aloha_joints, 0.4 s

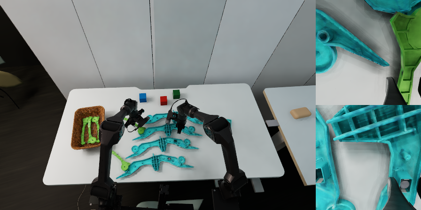R joints 24 129 -90 -3 53 -43, 387 -113 32, 1 0 -100, 95 -31 1, 30. L joints -15 135 -97 1 57 117, 429 182 29, -1 1 -100, -71 70 1, 30. Camera -147 49 1095, 56 -2 -83, -6 -100 -2
[-0.270, 2.354, -1.699, 0.009, 1.002, 2.043, 0.30, 0.424, 2.257, -1.567, -0.060, 0.929, -0.753, 0.30]

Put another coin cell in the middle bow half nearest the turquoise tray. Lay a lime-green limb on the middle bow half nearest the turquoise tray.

[-0.257, 2.287, -1.709, 0.001, 1.076, 2.022, 0.32, 0.424, 2.253, -1.564, -0.059, 0.939, -0.753, 0.31]
